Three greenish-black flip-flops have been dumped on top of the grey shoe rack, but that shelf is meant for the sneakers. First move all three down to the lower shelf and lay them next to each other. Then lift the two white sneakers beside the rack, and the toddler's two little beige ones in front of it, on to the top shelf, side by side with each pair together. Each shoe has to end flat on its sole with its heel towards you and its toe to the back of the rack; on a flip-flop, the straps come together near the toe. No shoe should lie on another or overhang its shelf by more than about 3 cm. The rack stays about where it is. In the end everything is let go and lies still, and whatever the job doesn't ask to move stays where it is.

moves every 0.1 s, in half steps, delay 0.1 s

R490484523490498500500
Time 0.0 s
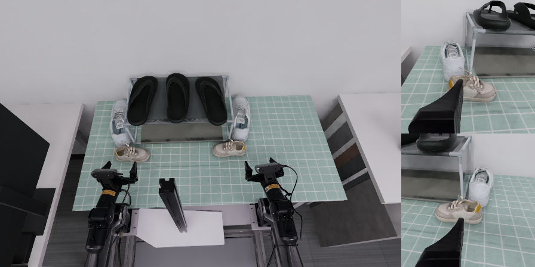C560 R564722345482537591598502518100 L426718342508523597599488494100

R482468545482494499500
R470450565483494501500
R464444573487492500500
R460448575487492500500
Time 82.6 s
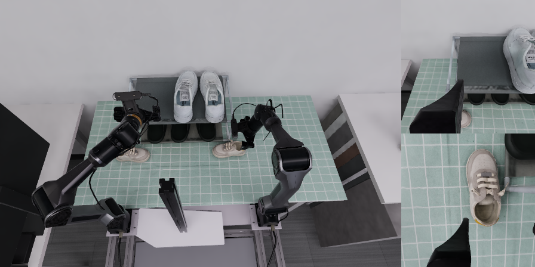C560 R552734376478598501501499600087 L451670375498553585600496505099

R504526492495494504500
R504524492495494504500
R502524493497494503500
R502522493497496503500
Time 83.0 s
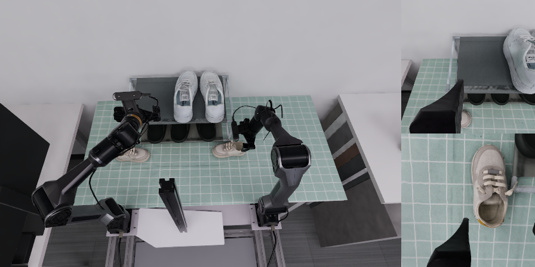C560 R552737375478598497495502600087 L451670375498553585600496505099

R501516494
R499512496
R500508497
R499508498
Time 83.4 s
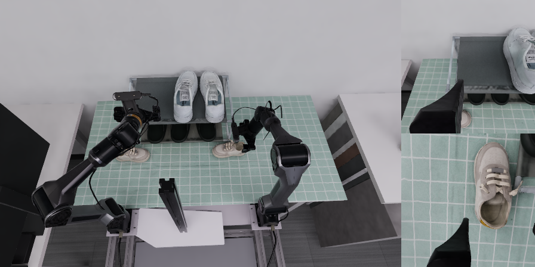C560 R553739375479598496493502600087 L451670375498553585600496505099

R499508498
R499508498
R500506497
R500504497
hold
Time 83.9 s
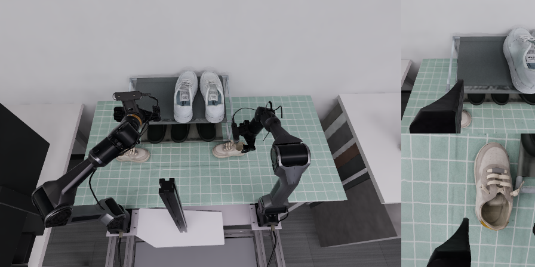C560 R553739374478597496493503600087 L451670375498553585600496505099

hold
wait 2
R496524501497498497500
R493548503496496495500
R490566503493494495500
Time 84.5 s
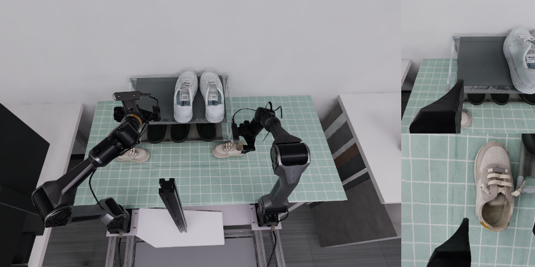C560 R553742375478597495494503600087 L451670375498553585600496505099

R488572502495492494500
R490558498493498495500
R500500500500500500500
R500500500
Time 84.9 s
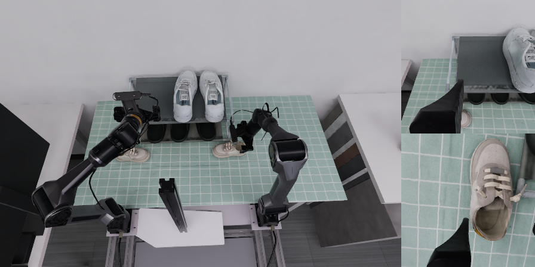C560 R551745377478597498489499599087 L451670375498553585600496505099

R501504494
R502504499
R515502493495512509500
R530498486489522519500
R533506484487528526500
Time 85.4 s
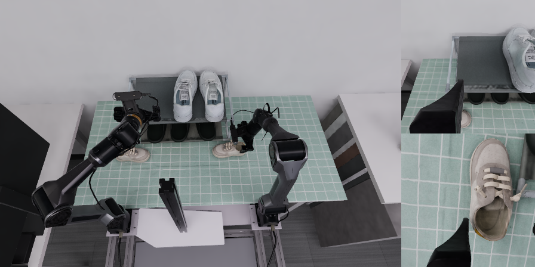C560 R552745377475597498491500600087 L451670375498553585600496505099

R532514482484532528500
R505536483488518520500
R483552488493508511500
R479540493
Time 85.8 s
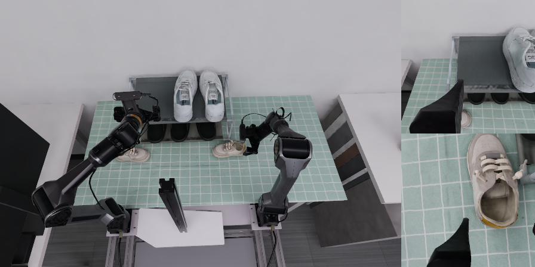C560 R557749375462593497507506600087 L451670375498553585600496505099

R482532499
R482526499
R484524500
R486520498
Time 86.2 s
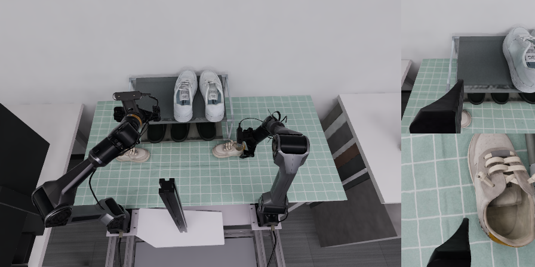C560 R554755375462592497508507599087 L451670375498553585600496505099

R490510498501496502460
R493504498501496502460
R493502498498496501460
R493502498498498501460
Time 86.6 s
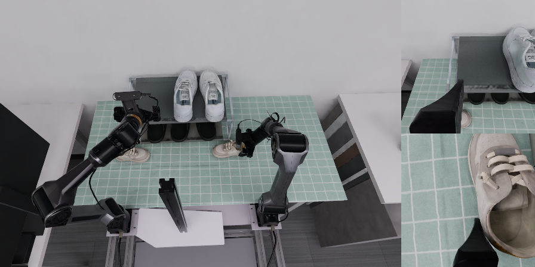C560 R553756375461592497507506600059 L451670375498553585600496505099

R493500498498498501460
R493500498498498501460
R495488494
R497476493
R497460487
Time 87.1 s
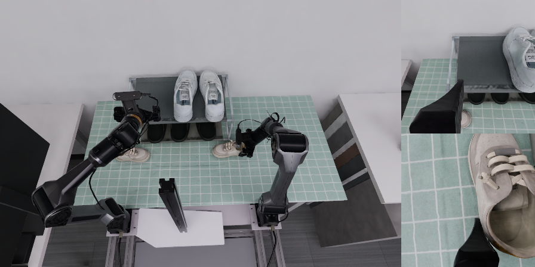C560 R553756374461592497507506600058 L451670375498553585600496505099

R497444484
R498454488
R498470494
R499482498
